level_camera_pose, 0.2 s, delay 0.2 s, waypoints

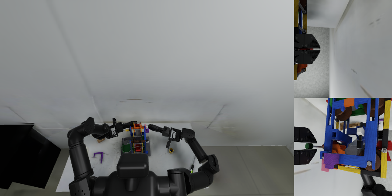R 45 992 551, -94 5 34, -7 -100 -5, 15. L -80 999 589, 95 1 31, 1 -100 0, 4. Camera 1232, 2 74 67, 100 -2 0
R511748388406505534493400495015 L480750397595501531501400500004

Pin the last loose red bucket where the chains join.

R509748387406505534493400496000 L480750397595501531501400500000
